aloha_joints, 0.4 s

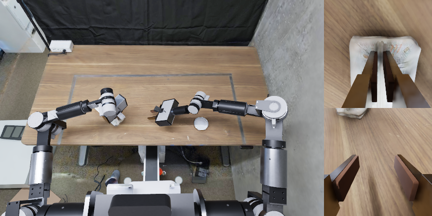R joints 17 84 -31 -83 130 19 -16, 512 -7 55, 20 71 -68, 94 -33 -8, 41. L joints -4 83 -8 -84 -93 99 52, 506 184 26, 0 -1 -100, -77 64 -1, 6. Camera 43 -45 1098, 44 -2 -90, -1 -100 2
[-0.069, 1.448, -0.141, -1.467, -1.622, 1.724, 0.912, 0.08, 0.296, 1.460, -0.538, -1.445, 2.270, 0.329, -0.278, 0.55]

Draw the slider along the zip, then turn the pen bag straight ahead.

[-0.055, 1.393, -0.162, -1.583, -1.626, 1.739, 1.287, 0.02, 0.480, 1.376, -0.622, -1.480, 2.352, 0.629, -0.165, 0.47]
